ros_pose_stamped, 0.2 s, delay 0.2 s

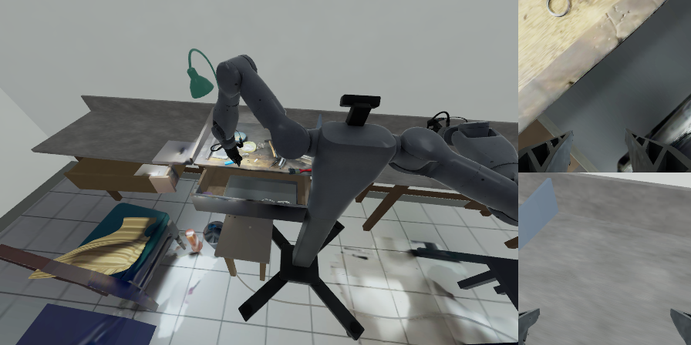R 350 -408 261, 76 30 -57, 35 -93 -2, 82. L 227 468 66, 10 -15 -98, -66 -75 4, 34. Camera -533 233 810, 69 9 -72, 13 -99 0
right_pose: {position: {x: 0.3502, y: -0.4076, z: 0.2607}, orientation: {x: -0.872, y: -0.154, z: -0.454, w: 0.093}}
right_gripper: {position: 0.0820}
left_pose: {position: {x: 0.2271, y: 0.4684, z: 0.0660}, orientation: {x: 0.932, y: -0.351, z: 0.073, w: 0.051}}
left_gripper: {position: 0.0335}

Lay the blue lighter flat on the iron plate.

left_pose: {position: {x: 0.3017, y: 0.5292, z: 0.0558}, orientation: {x: 0.849, y: -0.512, z: 0.115, w: 0.063}}
left_gripper: {position: 0.0336}
